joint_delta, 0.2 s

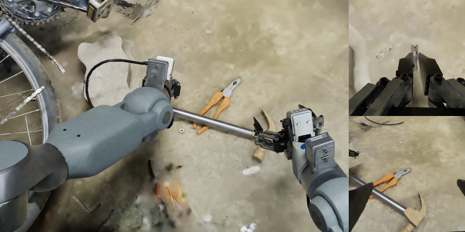R joints -90 65 22 114 21 -27 10, 428 -226 226, 81 9 -58, 14 -99 4, 101. L joints 13 -77 67 -52 -89 11 -27, 611 -8 64, 58 -19 -79, -31 -95 1, 10. Camera 100 38 1188, 34 -4 -94, -13 -99 0

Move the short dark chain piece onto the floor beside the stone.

L509474506555507491529490
